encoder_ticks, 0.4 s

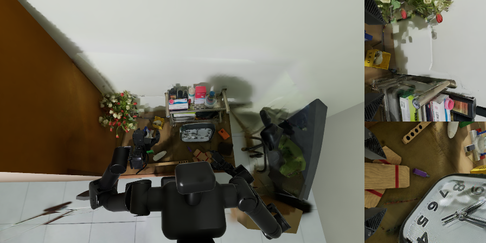R joints 49 -37 0 -153 -4 47 23, 230 -145 85, 46 48 -75, 73 -69 1, 79. L joints 3 49 25 -154 126 60 78, 379 230 347, 81 -10 -58, -13 -99 0, 103. Camera 72 40 1344, 33 -1 -94, -4 -100 0
2609,1626,2044,310,2007,2583,2309,79,2087,2606,2328,293,3484,2728,2937,103

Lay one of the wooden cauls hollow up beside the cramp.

2608,1616,2077,315,2019,2591,2298,78,2087,2606,2328,293,3484,2728,2937,103
